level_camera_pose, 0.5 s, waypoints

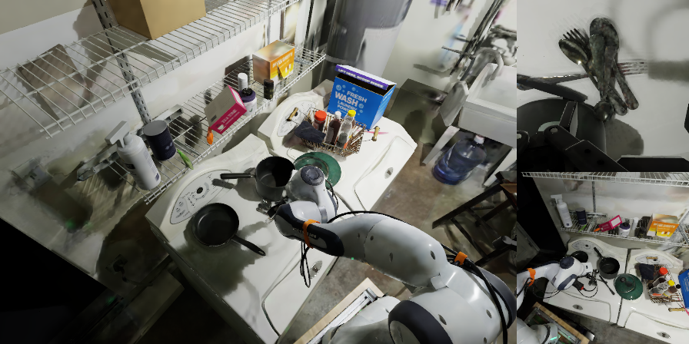R 95 917 539, -17 96 23, -85 -3 -52, 84. Camera 1056, 0 78 62, 100 0 0
R524729385483596523415497448084

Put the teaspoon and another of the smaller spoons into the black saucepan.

R525729390483595526416500446084
